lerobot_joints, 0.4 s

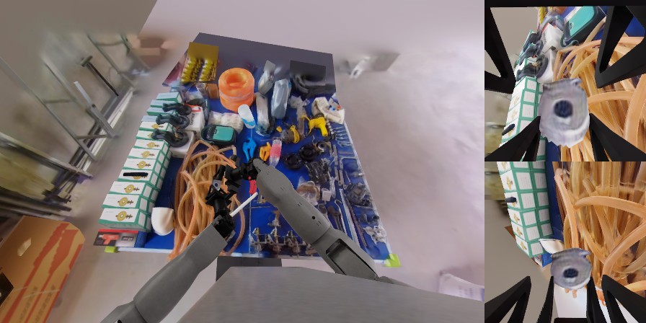R joints -14 -10 40 85 -110 -48 -43, 474 160 271, 2 75 -66, -9 -66 -75, 74. L joints -13 29 -38 -103 -2 40 -44, 442 186 242, 88 29 -39, -11 -66 -75, 49. Torso joints -38. Base. Head 0 60. Camera 162 60 997, 50 0 -87, 0 -100 0
{"right_j1.pos": -13.8, "right_j2.pos": -10.5, "right_j3.pos": 40.4, "right_j4.pos": 85.0, "right_j5.pos": -109.6, "right_j6.pos": -47.5, "right_j7.pos": -43.0, "right_grip.pos": 82, "left_j1.pos": -13.1, "left_j2.pos": 29.3, "left_j3.pos": -38.0, "left_j4.pos": -103.0, "left_j5.pos": -2.2, "left_j6.pos": 39.5, "left_j7.pos": -44.1, "left_grip.pos": 55, "t1.pos": -37.5, "forward.pos": 0.0, "left.pos": 0.0, "turn_left.pos": 0.0, "pan.pos": 0.0, "tilt.pos": 60.5}

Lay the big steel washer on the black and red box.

{"right_j1.pos": -14.3, "right_j2.pos": -18.4, "right_j3.pos": 46.1, "right_j4.pos": 91.1, "right_j5.pos": -99.7, "right_j6.pos": -33.7, "right_j7.pos": -46.6, "right_grip.pos": 92, "left_j1.pos": -18.6, "left_j2.pos": 27.8, "left_j3.pos": -35.8, "left_j4.pos": -106.9, "left_j5.pos": -4.3, "left_j6.pos": 38.7, "left_j7.pos": -45.6, "left_grip.pos": 8, "t1.pos": -37.5, "forward.pos": 0.0, "left.pos": 0.0, "turn_left.pos": -0.1, "pan.pos": 0.0, "tilt.pos": 60.5}
